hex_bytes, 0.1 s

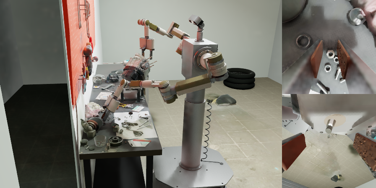R 53 507 2335, 2 100 2, -74 0 68, 84. L -272 841 1786, -48 85 -22, -41 0 91, 24. Camera 867, 0 34 94, 100 0 0

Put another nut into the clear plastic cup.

8008008008008008000007FD7FF7FD800800800BE7
